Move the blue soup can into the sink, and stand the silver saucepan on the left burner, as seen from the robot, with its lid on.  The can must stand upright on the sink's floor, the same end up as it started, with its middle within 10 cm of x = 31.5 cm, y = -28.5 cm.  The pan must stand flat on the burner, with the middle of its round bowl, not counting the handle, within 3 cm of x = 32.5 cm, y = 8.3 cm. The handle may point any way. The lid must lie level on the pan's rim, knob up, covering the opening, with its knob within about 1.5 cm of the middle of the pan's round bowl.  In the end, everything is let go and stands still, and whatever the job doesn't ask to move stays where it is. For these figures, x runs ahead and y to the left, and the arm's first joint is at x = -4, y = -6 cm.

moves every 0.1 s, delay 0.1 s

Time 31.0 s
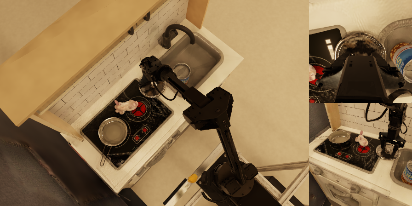C573 R494706329499600503420501440032

R500503496499500499476
R500503495498500499485
R500503496499500500485
R500503496499501500485
R501499497
R501493497
R501494498
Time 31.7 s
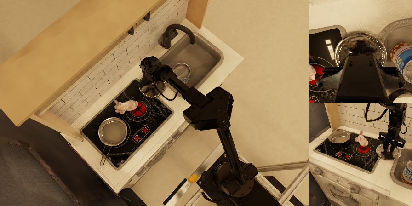C573 R494706329499600503420501441016

R499495499
R499498499
R499498499
R500498499
R500497500
R500498500
hold
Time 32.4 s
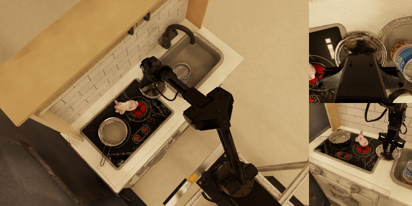C573 R494706329500600502420501441016

R499488500
R499477498
R491465491
R483459484
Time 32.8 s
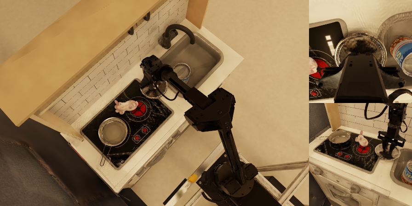C573 R495702327501600500419501441016

R477466477
R474476472502498501490
R475482470
R482487479
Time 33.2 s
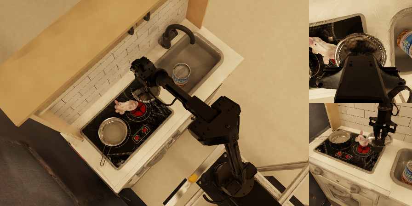C573 R487691317501600501418501442016

R481491478
R479494473
R475493468
R481494477500497501490
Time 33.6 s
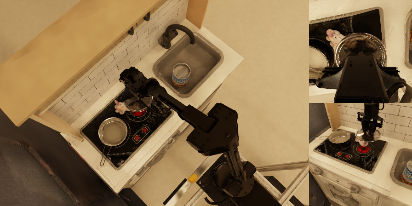C573 R481689310500600502418501442016

R482496478501497501490
R480499473
R479499473
R477502470
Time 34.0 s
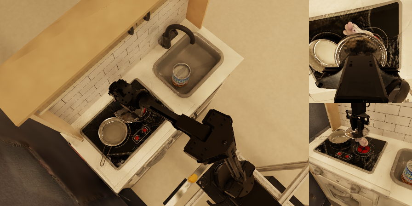C573 R475688301501600502419502442016

R476505469
R481504477
R483508479
R483509482
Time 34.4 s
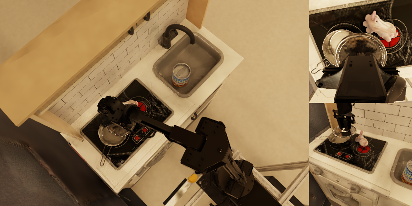C573 R468689290501600502419502441016

R485509485
R487508487
R489509490
R491509491
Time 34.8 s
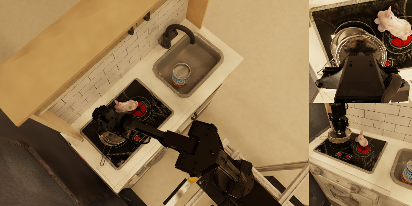C573 R465693286501600502420502440016

R493506494
R493505496
R494506497
R495507498
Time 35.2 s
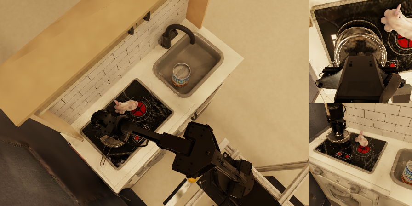C573 R464696284501600502420502440016

R496507498
R497506498
R497506498
R496503499
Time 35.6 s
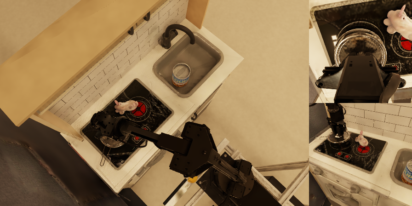C573 R463698284500600503420502440016

R497502499
R497500499
R497500499
R497500498
R497500499
R498501499
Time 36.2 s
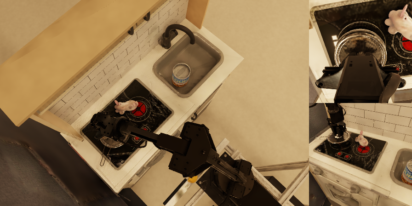C573 R463699284500600503420502440016

hold
hold
hold
R500500499499500500519
R500501500499500500519
